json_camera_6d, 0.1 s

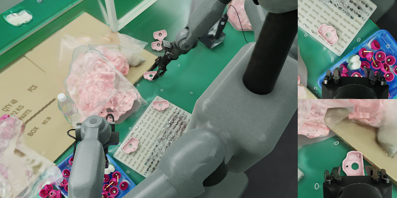R 23 -141 1349, -50 49 72, -9 -85 52, 66. L -176 254 986, 0 52 85, 9 85 -52, 58. Camera 1108, 0 -52 -86
{"right": {"position": [0.023, -0.141, 1.349], "rotation": [-0.864, -0.194, -0.464, -0.088, -0.850, 0.519], "gripper": 0.066}, "left": {"position": [-0.176, 0.254, 0.986], "rotation": [0.996, -0.075, 0.042, 0.086, 0.851, -0.518], "gripper": 0.058}}

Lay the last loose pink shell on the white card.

{"right": {"position": [0.018, -0.137, 1.353], "rotation": [-0.864, -0.193, -0.465, -0.089, -0.851, 0.518], "gripper": 0.066}, "left": {"position": [-0.176, 0.254, 0.986], "rotation": [0.996, -0.075, 0.043, 0.086, 0.851, -0.517], "gripper": 0.059}}
